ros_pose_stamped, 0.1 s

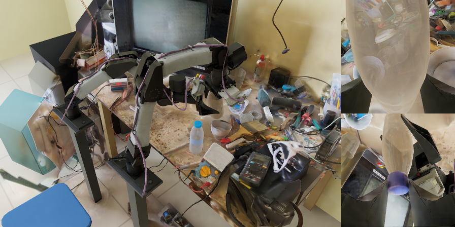R 393 -273 238, 36 14 -92, -91 25 -32, 31. L 449 -265 113, 48 -87 6, -80 -47 -39, 64. Camera -392 -822 894, 54 55 -64, 71 -70 0
right_pose: {position: {x: 0.3929, y: -0.2729, z: 0.2381}, orientation: {x: -0.610, y: 0.767, z: -0.059, w: 0.188}}
right_gripper: {position: 0.0310}
left_pose: {position: {x: 0.4490, y: -0.2650, z: 0.1133}, orientation: {x: 0.510, y: -0.459, z: 0.687, w: 0.238}}
left_gripper: {position: 0.0645}

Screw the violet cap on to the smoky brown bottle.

right_pose: {position: {x: 0.3915, y: -0.2742, z: 0.2430}, orientation: {x: -0.612, y: 0.766, z: -0.062, w: 0.186}}
right_gripper: {position: 0.0206}
left_pose: {position: {x: 0.4487, y: -0.2656, z: 0.1119}, orientation: {x: 0.509, y: -0.459, z: 0.688, w: 0.239}}
left_gripper: {position: 0.0229}
